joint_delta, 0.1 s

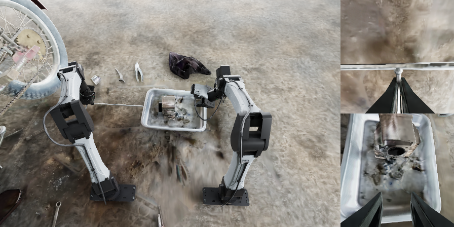R joints 3 113 95 -57 -36 -81, 421 -129 153, 17 61 -78, 98 -7 16, 40. L joints 22 129 119 -74 -2 -69, 426 430 113, 7 8 -99, 100 1 7, 7. Camera -86 -16 884, 51 2 -86, 3 -100 -1

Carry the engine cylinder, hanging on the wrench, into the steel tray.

R500500500500501500501 L547564577460524566493
